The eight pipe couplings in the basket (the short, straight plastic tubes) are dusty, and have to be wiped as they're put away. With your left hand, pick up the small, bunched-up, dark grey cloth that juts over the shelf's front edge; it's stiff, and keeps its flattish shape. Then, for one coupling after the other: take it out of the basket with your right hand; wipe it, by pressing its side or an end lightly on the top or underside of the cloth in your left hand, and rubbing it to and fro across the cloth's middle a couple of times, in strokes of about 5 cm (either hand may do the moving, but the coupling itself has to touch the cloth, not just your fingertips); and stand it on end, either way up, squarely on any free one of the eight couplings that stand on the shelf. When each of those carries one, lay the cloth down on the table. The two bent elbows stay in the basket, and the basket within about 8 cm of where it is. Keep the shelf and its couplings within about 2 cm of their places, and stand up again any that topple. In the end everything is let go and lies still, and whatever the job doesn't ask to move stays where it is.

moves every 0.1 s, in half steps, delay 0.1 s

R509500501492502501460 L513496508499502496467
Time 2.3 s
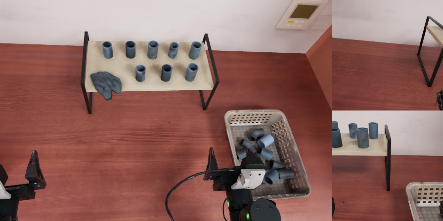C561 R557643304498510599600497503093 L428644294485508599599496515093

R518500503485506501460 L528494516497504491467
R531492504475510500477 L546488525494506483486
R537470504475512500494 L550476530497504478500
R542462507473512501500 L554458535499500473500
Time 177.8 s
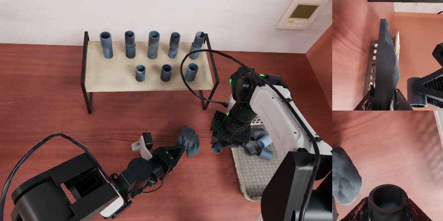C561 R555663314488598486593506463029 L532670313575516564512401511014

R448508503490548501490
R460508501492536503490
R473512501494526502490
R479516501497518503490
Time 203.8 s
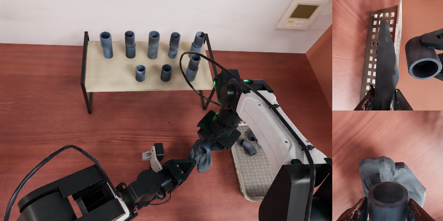C561 R548664313491599491577501436032 L540670302581516556513401510014

R477508508503494501490
R479512501
R478516499
R480518496
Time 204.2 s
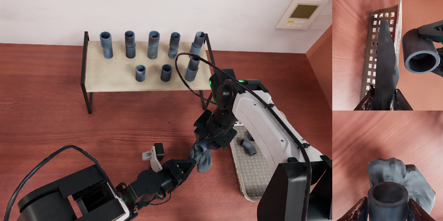C561 R546665315491599493578502438032 L540670302581516556513401510014

R482514496
R486508496
R489504499
R489502499
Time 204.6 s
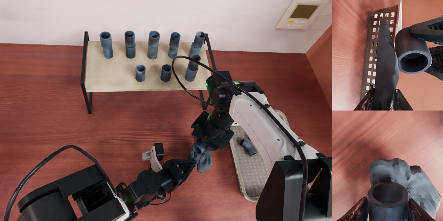C561 R545667314491599492579502439032 L540670302581516556513401510014

R489502499
R489502499
R492502501
R496500501
hold
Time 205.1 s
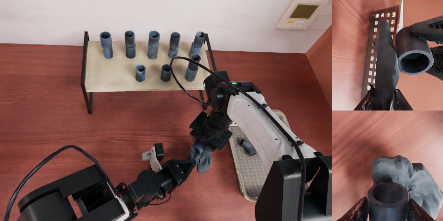C561 R544667314492599492579502438032 L539671302581517556513401510014

hold
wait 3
L484492527503494497490
L466488551505488496490
L468488549505488496490
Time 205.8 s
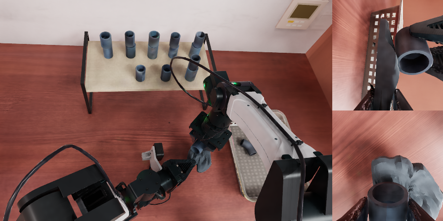C561 R543667315490599493579504438032 L538671304581517556513401510014

R503500497 L456488559505482496490
R507502496 L450490565503480497490
R507502496 L450490565503480497490
R507502496 L463488548503484497490
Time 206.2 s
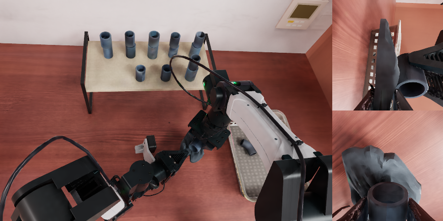C561 R542667315489599493579505438032 L532670312577516562512401511014

R509504495 L482488527503490497490
R507502496 L508490497503498497490
R507502496 L528490472503506497490
R506502498 L543490452503512497490
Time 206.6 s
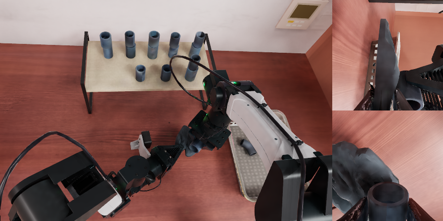C561 R543667315490599493579504438032 L531670313576516563512401511014

R504502499 L555490437503516497490
R499502503 L563490422503522497490
R493502504 L571488409503528497490
R493500504504500505490 L558488426503524495490
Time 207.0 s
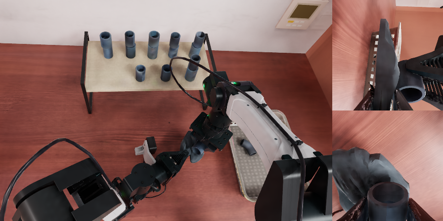C561 R545667313494599491579499439032 L537671306578517560513401510014

R491500505502500506490 L539488451503518495490
R491498505502500506490 L509488495503506495490
R492498507504500505490 L494486519503500495490
R493498504502500506490 L477488539503494495490
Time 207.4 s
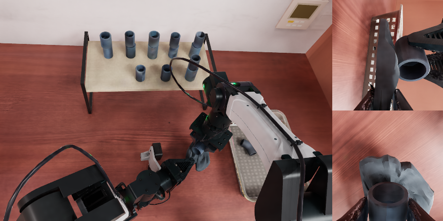C561 R544667314493599491579500439032 L538671303579517559513401510014

R496498501 L466486551503490495490
R502498493 L456488563503486497490
R504498492 L445486575505480496490
R506498494 L457486561505482496490
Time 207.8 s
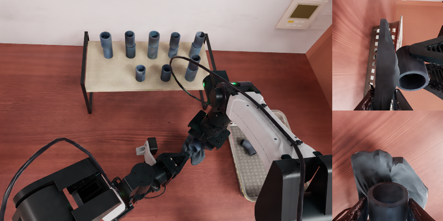C561 R542667315488599494579505438032 L533671310577517561513401512014

R509498495 L475486538505488496490
R509500497 L505486503505496496490
R507500502 L526486477505504496490
R507500502 L542486456505510496490
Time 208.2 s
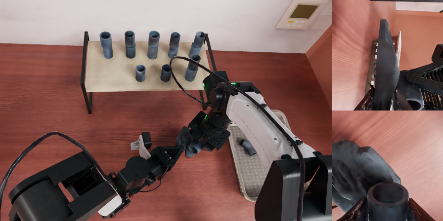C561 R542667314489599492579504438032 L531671312576517563512401512014

R506500504 L552486441505514496490
R501498508 L562486427505520496490
R495498510 L570486411503528495490
R491498511506500504490 L558486428503526495490
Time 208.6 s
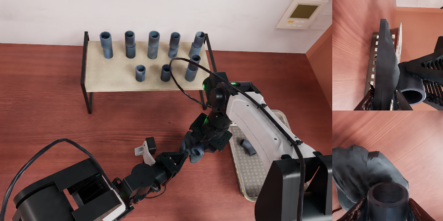C561 R544667313493599490579499439032 L535671307577517562513401511014

R489498510506502506490 L540486451503520495490
R491498509504502505490 L512486492503508495490
R491498505 L496486518503500495490
R492498503 L479486539503496495490
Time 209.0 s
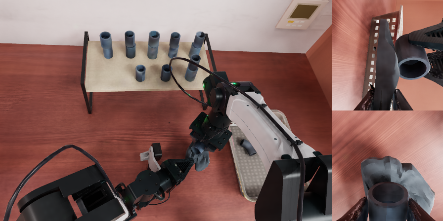C561 R544667314493599492579501439032 L538671303579517559513401510014

R494498500 L467486553503490495490
R499498496 L455486568503484497490
R504500492 L446488577505478496490
R507482496503496497490 L458486558505482496490
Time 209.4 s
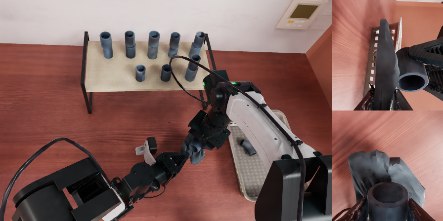C561 R542667315489599494579505439032 L532671311577517562512401511014

R508464499509490497490 L478488535505490496490
R509442508518482496490 L500494506504496499490
R504426520528476497490 L515502487501502502490
R496422537540470495490 L516506486
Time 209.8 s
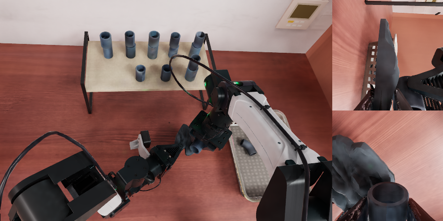C561 R543664314489599495581506442032 L530669314575515564510401510014

R491424543544466494490 L511506490
R484432547546462493490 L512504492
R480436549546460493490 L510504492
R478436547546462491490 L510504492
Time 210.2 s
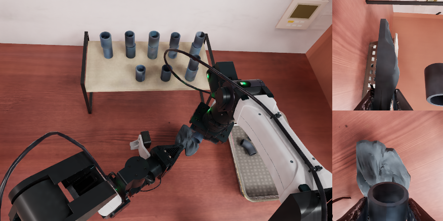C561 R540655321488598514589517458032 L530670313575515564511401511014

R477436546546462491490 L510504492
R477438546547462489490 L509502495
R480440542546464487490 L506500500
R480444536544466485490
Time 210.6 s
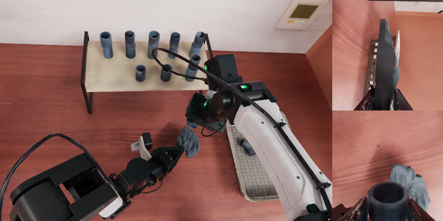C561 R535647329485592535595523480032 L531670312575516564512401511014

R481450532543466484490 L503498503
R480454530540468482490
R480454528540468482490
R478454530542470482490
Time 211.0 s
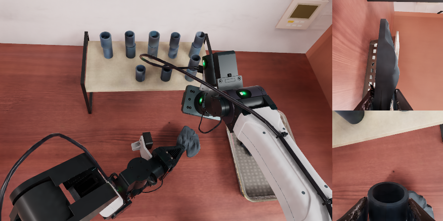C561 R531640336482584551598522498032 L532670313575516564511401511014

R478454530542470482490
R480460528540472480490
R483466525535476480490
R485472518530482482490
